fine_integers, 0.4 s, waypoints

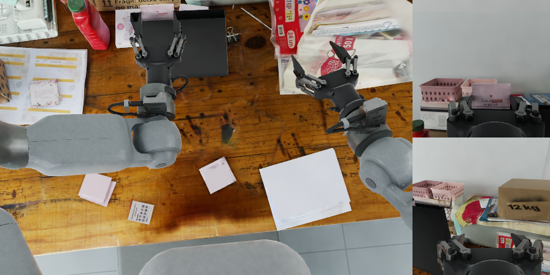R 510 -283 322, 89 25 -37, 27 -96 0, 87. L 625 28 318, 100 -6 -5, -6 -100 1, 69. Camera 98 -23 1314, 24 -2 -97, -10 -100 0
51010,-28325,32174,-24580,-3396,-16661,8695,62529,2812,31755,22409,-523,21365,6926

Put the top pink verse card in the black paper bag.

50965,-28321,32230,-24599,-3397,-16644,8744,62529,2812,31355,22525,-682,21252,8262
